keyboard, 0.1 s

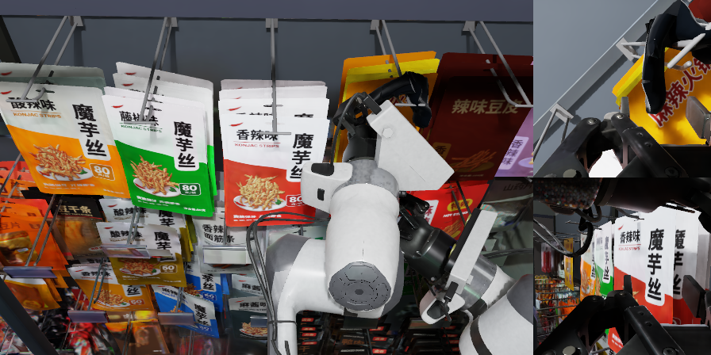R 162 627 493, -80 -25 55, 57 0 82, 50. L 179 534 606, 19 9 98, 71 67 -20, 56. Camera 1326, 1 76 65, 100 -2 0

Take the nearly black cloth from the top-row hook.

L> w2 x1
